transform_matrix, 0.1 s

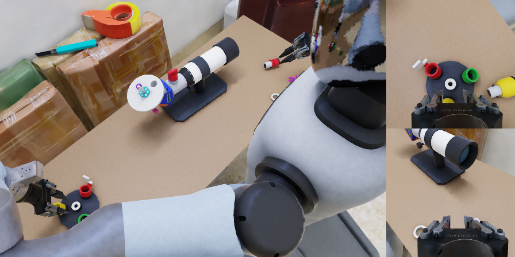R 310 -451 567, 49 51 -71, 69 -73 -5, 27. L 438 423 531, -14 -23 -96, -87 50 0, 40. Camera -15 357 1415, 36 -37 -86, -72 -70 0
right matrix: 0.537 0.687 0.489 0.310 0.465 -0.725 0.508 -0.451 0.703 -0.045 -0.709 0.567; gripper: 0.027
left matrix: -0.479 -0.867 -0.136 0.438 -0.836 0.498 -0.230 0.423 0.267 0.004 -0.964 0.531; gripper: 0.040

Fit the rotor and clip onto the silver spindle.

right matrix: 0.604 0.565 0.562 0.257 0.399 -0.825 0.400 -0.487 0.689 -0.018 -0.724 0.537
